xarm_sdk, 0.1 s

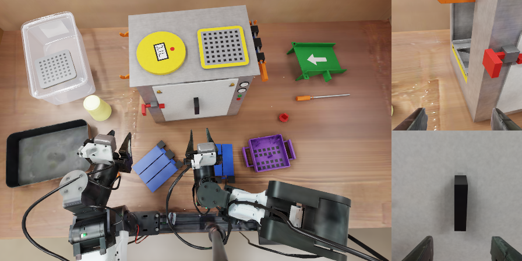R 244 21 170, 100 9 0, 9 -100 1, 39. L 235 236 195, 95 -18 -25, -18 -98 3, 45. Camera 64 30 783, 30 0 -96, -2 -100 -1
right.set_servo_cartesian([244.1, 21.0, 170.0, 94.3, -89.5, 90.7])
right.set_gripper_position(349)
left.set_servo_cartesian([235.1, 235.9, 194.7, 172.9, -75.2, -3.5])
left.set_gripper_position(404)

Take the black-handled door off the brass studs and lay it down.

right.set_servo_cartesian([244.1, 20.8, 170.2, 91.1, -89.6, 93.9])
right.set_gripper_position(339)
left.set_servo_cartesian([223.1, 212.0, 220.1, 179.4, -79.1, -23.1])
left.set_gripper_position(393)
